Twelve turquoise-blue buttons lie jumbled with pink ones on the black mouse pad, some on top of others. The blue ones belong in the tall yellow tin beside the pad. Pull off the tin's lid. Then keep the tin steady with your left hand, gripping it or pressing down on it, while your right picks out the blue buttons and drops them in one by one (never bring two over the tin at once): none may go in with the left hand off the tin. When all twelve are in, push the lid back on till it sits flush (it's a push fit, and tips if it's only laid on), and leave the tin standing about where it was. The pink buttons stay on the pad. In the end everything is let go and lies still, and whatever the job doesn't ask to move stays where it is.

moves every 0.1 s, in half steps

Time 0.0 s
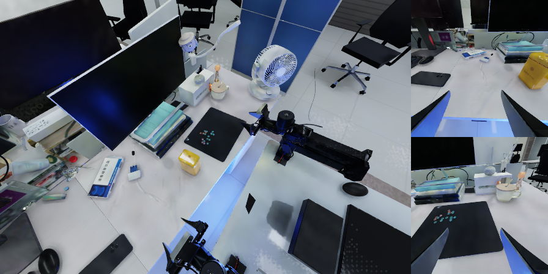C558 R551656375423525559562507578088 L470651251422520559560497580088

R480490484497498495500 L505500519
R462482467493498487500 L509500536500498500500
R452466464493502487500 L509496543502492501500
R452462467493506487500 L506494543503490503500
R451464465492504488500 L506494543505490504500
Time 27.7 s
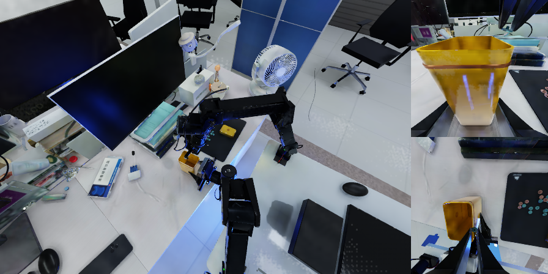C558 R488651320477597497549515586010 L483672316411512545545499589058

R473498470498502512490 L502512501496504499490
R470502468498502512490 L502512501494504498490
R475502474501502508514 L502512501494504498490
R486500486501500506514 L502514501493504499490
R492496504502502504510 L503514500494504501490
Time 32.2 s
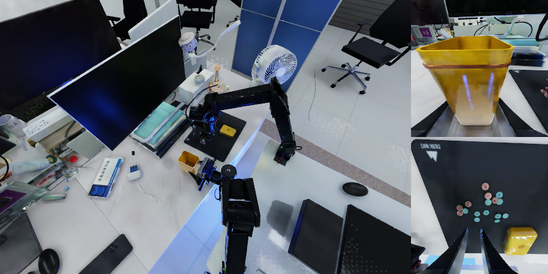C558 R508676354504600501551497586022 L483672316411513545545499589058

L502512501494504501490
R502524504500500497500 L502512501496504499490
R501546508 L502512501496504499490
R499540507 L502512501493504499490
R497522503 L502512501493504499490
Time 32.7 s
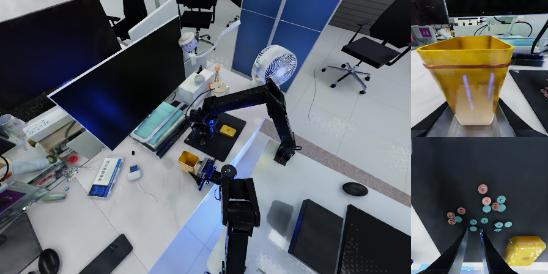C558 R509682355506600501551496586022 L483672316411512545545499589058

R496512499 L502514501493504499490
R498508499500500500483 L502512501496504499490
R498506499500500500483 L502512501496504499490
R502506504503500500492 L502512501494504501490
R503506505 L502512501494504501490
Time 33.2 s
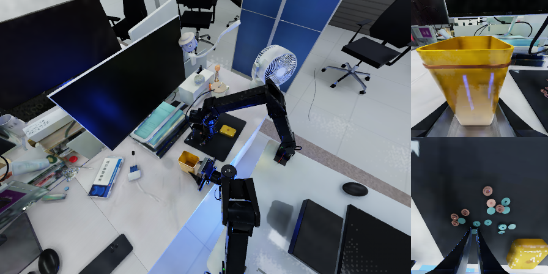C558 R508682355504600500551497586010 L483672316411512545545499589058

R503506505 L502512501496504499490
R503506505 L502512501494504498490
R500466500 L502512501494504498490
R498428496 L503514500493504499490
R500440497 L503514500494504501490
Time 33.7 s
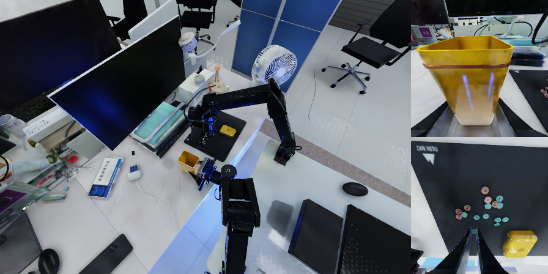C558 R507675355505600502550496586010 L483672316411513545545499589058

R504474495 L502512501494504501490
R505498497 L502512501496504499490
L502512501494504498490
L502512501493504499490
L502512501494504501490
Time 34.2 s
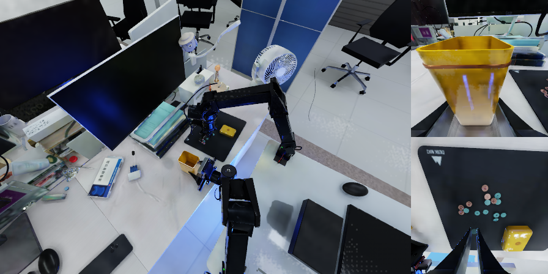C558 R508673355505600502551496586010 L483672316411513545545499589058

L503514500494504501490
L502512501494504501490
L502512501494504498490
L502512501494504498490
R488476477498508506490 L502514501493504499490
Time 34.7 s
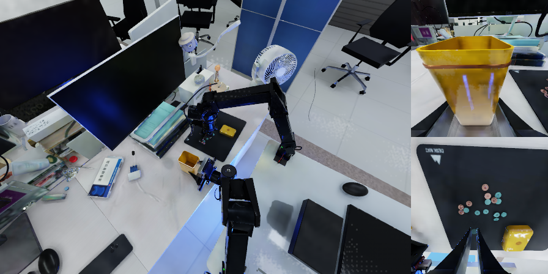C558 R508673354505600502552496586010 L483672316411513545545499589058

R476454457494516511490 L503514500494504501490
R462434439492524516490 L503512500494504501490
R459428433491528518490 L502512501496504499490
R459430430491530518490 L502512501494502498490
R460430429491530518490 L502512501493504499490
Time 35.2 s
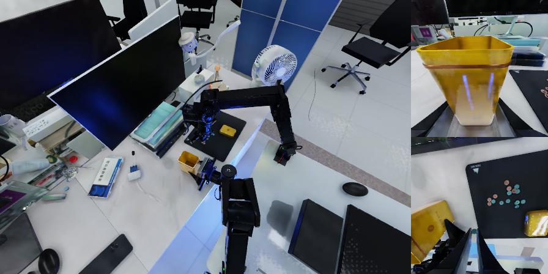C558 R498659339492600497566507575010 L483672316411513544545499589058

R462444433492528516490 L503514500493504499490
R464458437493526515490 L503512500494504501490
R468474448493522512490 L502512501494504501490
R464488445494520511490 L502512501496504499490
R457496442494522513490 L502512501496504499490
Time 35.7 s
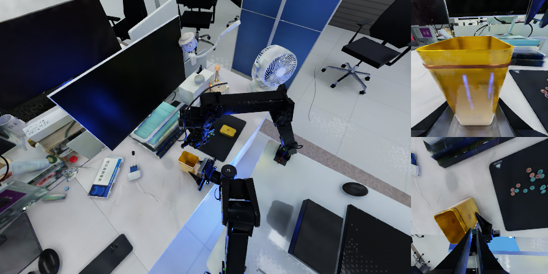C558 R489650324481598495576518562010 L483672316411512544545499589058

R457500442494520513490 L502512501494504501490
R462502451496518512490 L502512501493504499490
R466504462498516512490 L502512501496504499490
R477502481498510509514 L502514501494504498490
R485500493499506504514 L502512501494504501490
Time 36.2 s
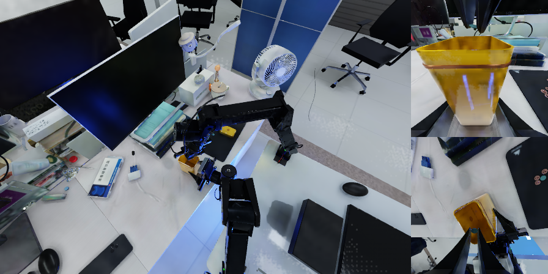C558 R483651314473596495581525553017 L483672316411512544545499589058

R490500502500502503511 L503514500493504499490
R493502505 L502512501496504499490
R495502503 L502512501494504498490
R493500502 L502512501493504499490
R493500502 L503514500494504501490
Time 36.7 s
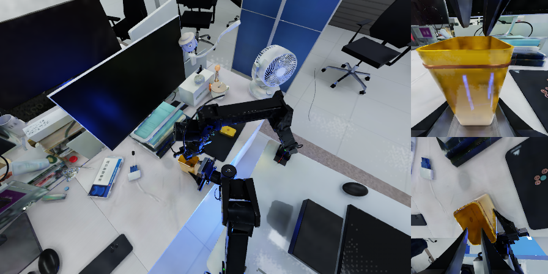C558 R483651314474596495581525553023 L483672316411513544545499589058

R505498525501510496500 L503512500494504501490
R515496548500518490500 L502512501496504499490
R525498567500524484500 L502512501494504498490
R530498574499526482500 L502512501493504499490
R524498553500520484500 L502514501493504499490
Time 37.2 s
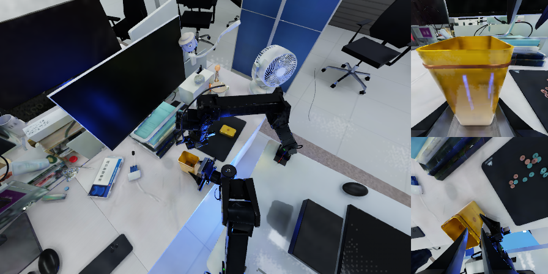C558 R487650326483598498590517539023 L483672316411513544545499589058

R525510549500520484500 L503512500494504501490
R530524555499524482500 L503512500494504501490
R525522549500520484500 L502512501496504499490
R523530547498522483500 L502512501496504499490
R526542547498524483500 L502512501493504499490
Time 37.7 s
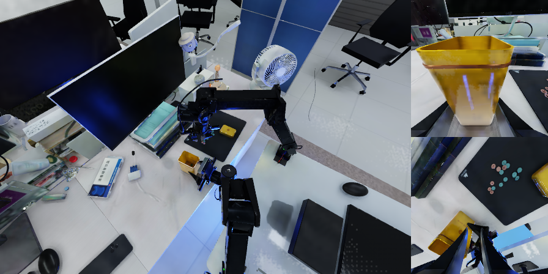C558 R494654338495600500597505523023 L483672316411512545545499589058

R521540540498520483500 L502512501493504499490
R517544539499518486500 L503514500493504499490
R518550538499518486500 L502512501496504499490
R515544533499516489500 L502512501494504501490
R512542533501508496500 L502512501494504501490
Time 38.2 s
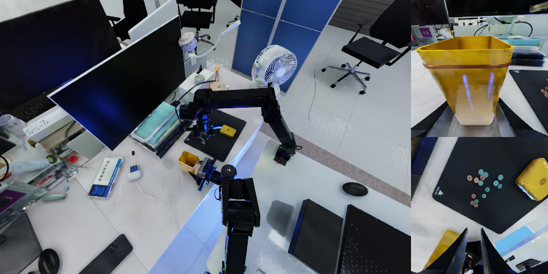C558 R499665347507600499599493509023 L483672316411512545545499589058

R512540530 L502512501496504499490
R509534530 L502512501494504498490
R503522528 L502512501494504498490
R502518523 L503514500493504499490
R502514517 L503514500494504501490
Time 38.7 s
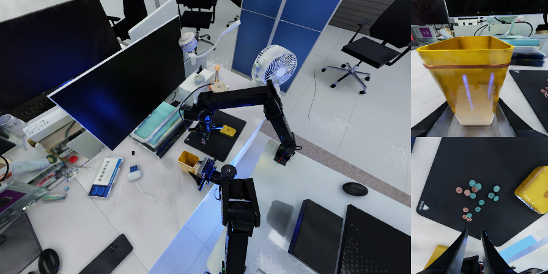C558 R502672352508600498599493508023 L483672316411513545545499589058

R500510516 L502512501494504501490
R501508514 L502512501496504499490
R501510514 L502512501496504499490
R501510514 L502512501493504499490
R501508514 L502512501493504499490
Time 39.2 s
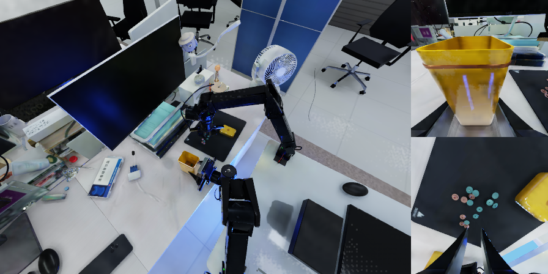C558 R503675355507600498599493508023 L483672316411512545545499589058

R501504511 L502514501493504499490
R499500507 L502514501494504501490
R497498503 L502512501496504499490
R497498503 L502512501496504499490
R497498503 L502512501494504498490
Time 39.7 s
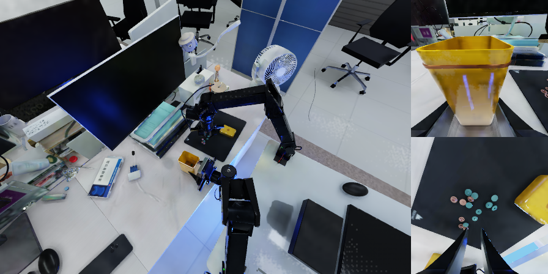C558 R503676355507600499599493508023 L483672316411512545545499589058

R497498503 L502512501493504499490
R497498503 L503514500493504499490
R497498503 L503512500494504501490
R497498503 L502512501494504501490
R497498503 L502512501496504499490
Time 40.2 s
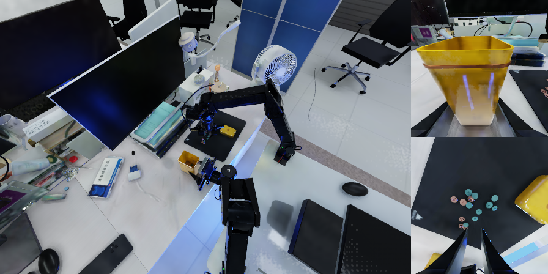C558 R503676355507600499599493508023 L483672316411512545545499589058

R497498503 L502512501494504498490
L502512501494504498490
L503514500493504499490
L503512500494504501490
L502512501494504501490
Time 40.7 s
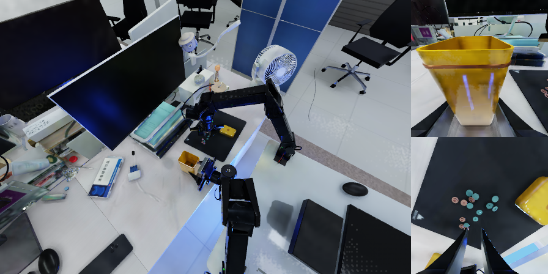C558 R503676356507600499599493509023 L483672316411513545545499589058

L502512501494504501490
L502512501494504501490
L502512501496504499490
L502512501494504498490
L502512501494504498490
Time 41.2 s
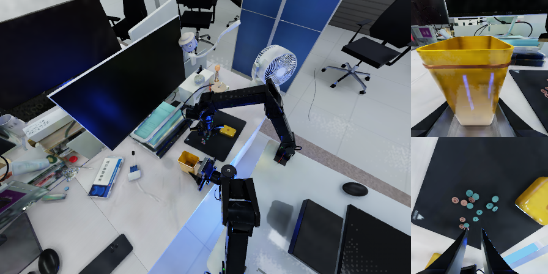C558 R503676356507600499599494509023 L483672316411513545545499589058

L502514501493504499490
L503512500494504501490
L503512500494504501490
R502524504499506502500 L502512501494504501490
R501546508497512503500 L502512501496504499490
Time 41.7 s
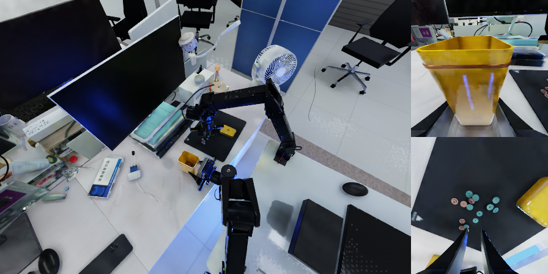C558 R503678356506600499600494507023 L483672316411512545545499589058

R501538506496512502500 L502512501496504499490
R497522500497506500500 L502512501494504501490
R499520494 L502512501494504501490
R503518493498502499482 L502512501496504499490
R503512493498502499482 L503512503494504498490
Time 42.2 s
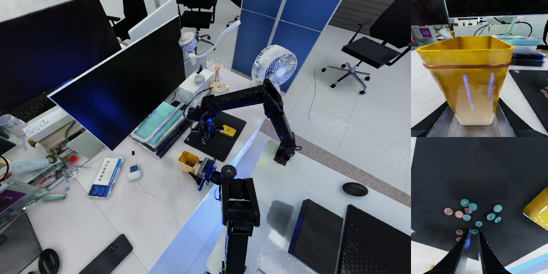C558 R503682357504600499600496504011 L483672316411512545545499589058

R502508494498502499493 L502512501494504498490
R504506495 L502514501493504499490
R502506494 L502512501494504501490
R504506495 L502512501494504501490
R502468491 L502512501496504499490
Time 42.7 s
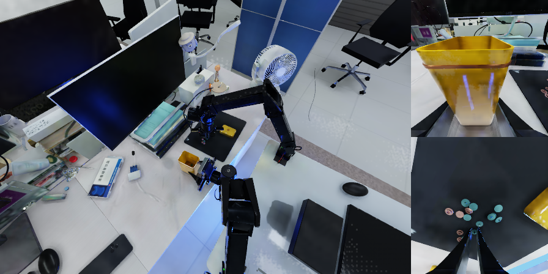C558 R502681357504600499600496503009 L483672316411512545545499589058

R500428487 L502512501496504499490
R502444488 L502512501493504499490
R506478492 L502512501493504499490
R509504495497500495491 L502514501493504499490
R505506497 L502514501494504501490
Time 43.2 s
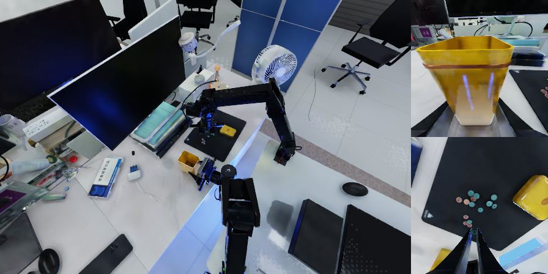C558 R502672356504600499600496504009 L483672316411512545545499589058

R504506495 L503512503496504499490
R503506497 L502512501496504499490
R504508495 L502512501493504499490
R504508495 L502512501493504499490
R502506494 L502514501493504499490
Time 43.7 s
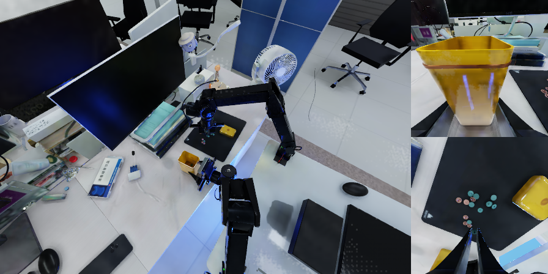C558 R502672357504600499600496503009 L483672316411512545545499589058

R502508494 L503512503496504499490
R502508494 L502512501494504498490
R502506494 L502512501493504499490
R502506494 L502514501494504501490
R502508494 L503512500494504501490
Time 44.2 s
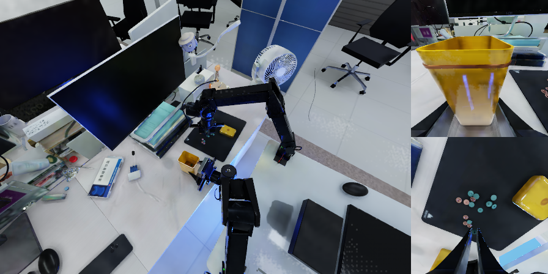C558 R502672357504600499600496503009 L483672316411512544545499589058

R504508495 L503512503496504499490
R502506494 L503512503494504498490
R502508494 L502512501493504499490
R502508494 L503514500493504499490
R502508494 L503512500494504501490
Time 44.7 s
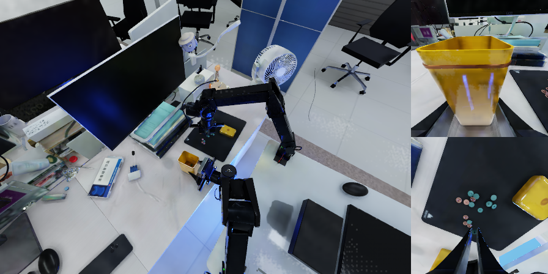C558 R502672357504600499600496503009 L483672316411513544544499590058

R502508494 L503512503496504499490
R502508494 L502512501496504499490
R502506494 L502512501494504501490
R503506497 L503512503493504499490
R503504497 L503512503496504499490
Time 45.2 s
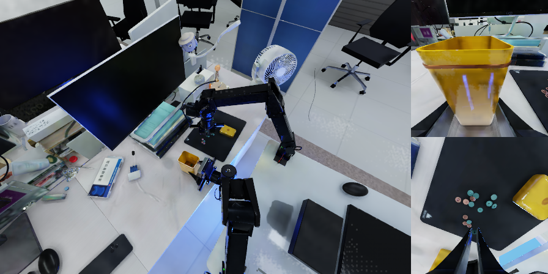C558 R502673356504600498600496503009 L483672316411512544544499590058

R503502497 L503514500494504498490
R501502498 L503512500493504499490
R501504498 L503512500493504499490
R490482477499496504491 L503514503494504501490
R479458452500490510491 L502514501494504501490
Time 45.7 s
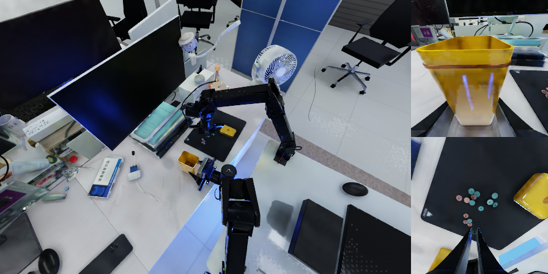C558 R501671354504600498600497506009 L483672316411512544544499590058

R470438432499484517491 L502512501496504499490
R465426428499484520491 L503512503494506498490
R464424430499484520491 L502512501493506499490
R467428430499484520491 L503512500493504499490
R471442430499486517491 L503512500494504501490
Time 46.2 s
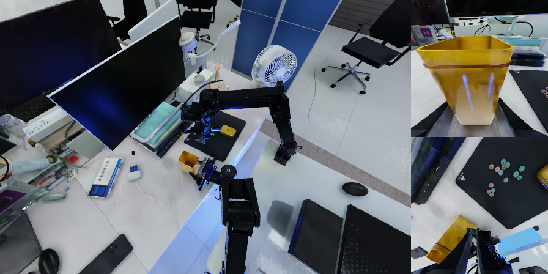C558 R492655337488599497597512520009 L483672316411512544544499590058

R470456435499488517491 L502512501494504501490
R474468443499490514491 L502512501496504499490
R470482442499490514491 L503512503494504498490
R464490437500490516491 L503512503494504498490
R464498440501490514491 L503514500493504499490
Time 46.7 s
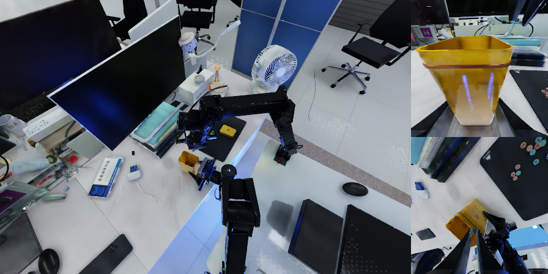C558 R486650321477597495592523530009 L483672316411513544544499590058

R469500449500492513491 L503512500494504501490
R473502460501494511491 L503512500494504501490
R479502478501496508514 L502512501494504501490
R489500491502500504514 L502512501496504499490
R493498502500502503511 L503512503494504498490
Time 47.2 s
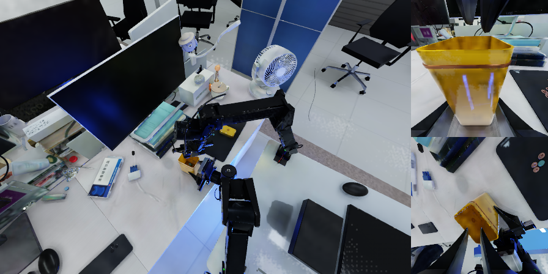C558 R482650314472596494589528535022 L483672316411512544544499590058

R495500503 L503512503494504498490
R496500502 L503514503493504499490
R496500502 L503514500494506501490
R496500502 L503512500494506501490
R506500521502494494500 L503512503494504501490
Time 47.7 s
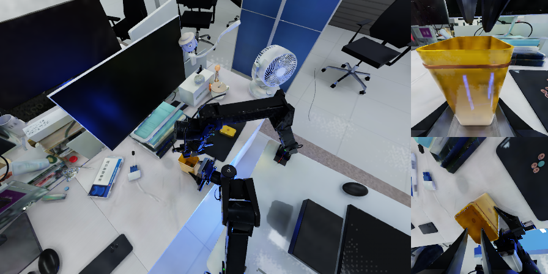C558 R482650315472596494589528535022 L483672316411512545545499589058

R516498541506486487500 L503512503494504498490
R529500560506480479500 L502512501494504498490
R537502569507476475500 L502514501493504499490
R529502544505480481500 L502512501494504501490
R530510542506478479500 L502512501494504501490
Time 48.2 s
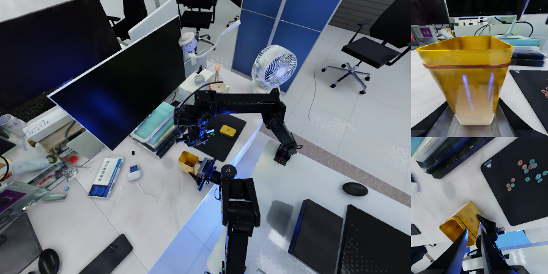C558 R488649328487599496587514548022 L483672316411513544544499590058

R532516549508476478500 L503512503494504501490
R526514544505482481500 L503512503496504499490
R526520547507482485500 L503512503494504498490
R528530548507476485500 L503512503493504499490
R521524540506482489500 L502514501493504499490
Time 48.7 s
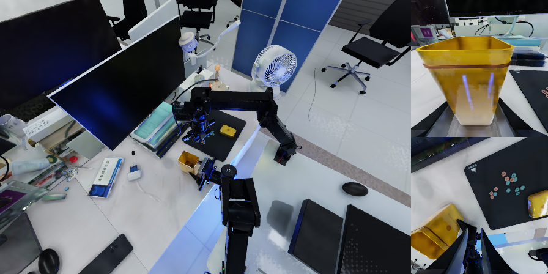C558 R495655339502600499579499561022 L483672316411513544544499590058

R518526541505490494500 L502512501494506501490
R522538543502496494500 L503512503494506501490
R514528534 L502512501494504501490
R511528537 L502512501496504499490
R514534540 L503512503494504498490
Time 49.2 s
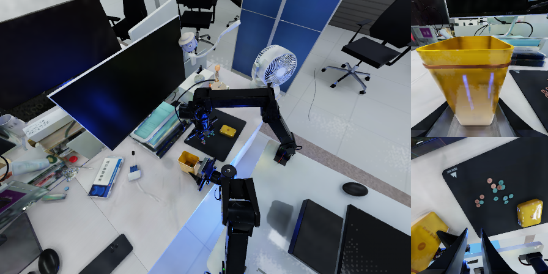C558 R501664348507600500578495563022 L483672316411512544544499590058

R509528533 L503512503494504498490
R508526532 L503512503493504499490
R509524528 L503514500494504501490
R509524528 L503512500494504501490
R507520523 L503512503496504499490
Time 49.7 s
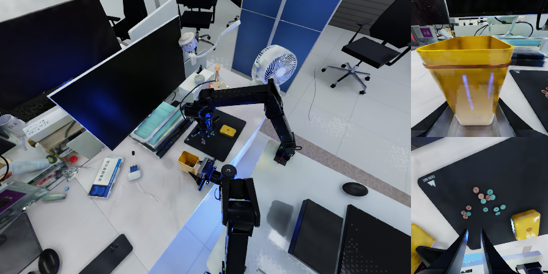C558 R504671355506600500578495562022 L483672316411512544544499590058

R505514519 L502512501494504498490
R503510513 L502512501493504499490
R503508513 L503514503494506501490
R502506510 L503512503494506501490
R502506510 L502512501496504499490
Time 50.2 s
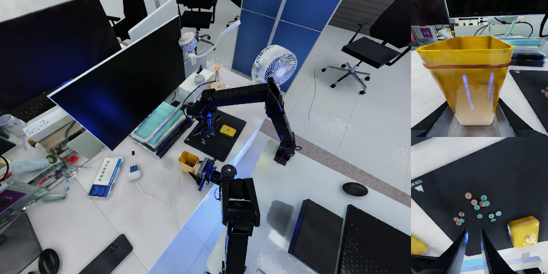C558 R506675358506600500578495563022 L483672316411512544544499590058

R502506510 L503512500494504498490
R502506510 L502512501493504499490
R501500506 L502514501493504499490
R499496502 L503512503494504501490
R500496500 L503512503494504501490
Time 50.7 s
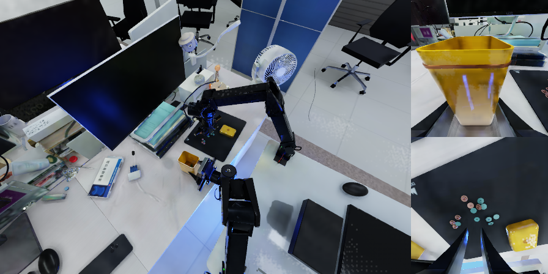C558 R506676360506600500578495563022 L483672316411512544544499590058

R499496502 L503512503496504499490
R499496502 L502512501494504498490
R500496500 L502512501493504499490
R498496499 L503514503493504499490
R498496499 L503512503494506501490
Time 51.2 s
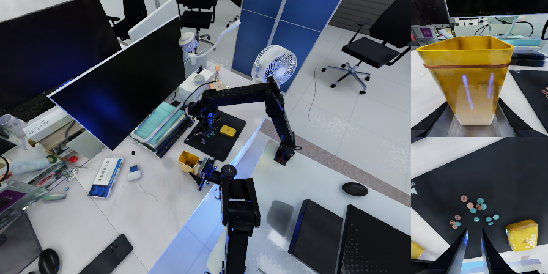C558 R506676360506600500578496563022 L483672316411513544544499590058

R498496499 L503512503494506501490
R498496499 L503512500494504501490
R498496499 L502512501494504498490
L503512503494504498490
L503514503493504499490
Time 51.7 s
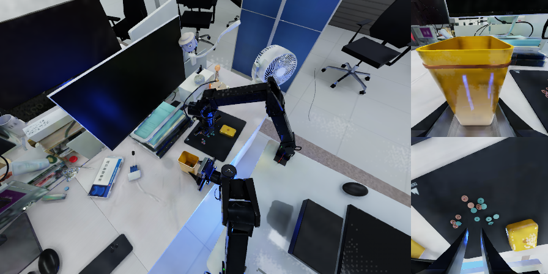C558 R506676360505600500578496563022 L483672316411513544544499590058

L503512500494504501490
L503512500494504501490
L502512501496504499490
L502512501496504499490
L503512503494504501490
L503512503493504499490
L502512501496504499490
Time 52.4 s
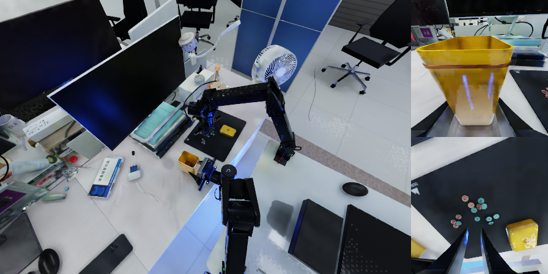C558 R506675360505600500578496563022 L483672316411512544544499590058

L503514503494506498490
L503512503494506501490
R501520506 L503512500493504499490
R500538510 L502512501496504499490
R498538509 L502514501493504499490
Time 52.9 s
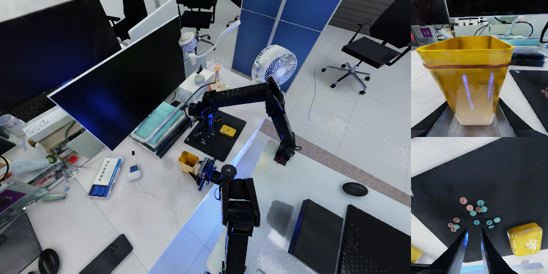C558 R506679360505600500578497563022 L483672316411512544544499590058

R498532506 L503512503493504499490
R500522503 L502512501496504499490
R500516500 L503512503496504499490
R502512501500498497483 L504512501494504501490
R502508501500500497483 L503512503494506501490
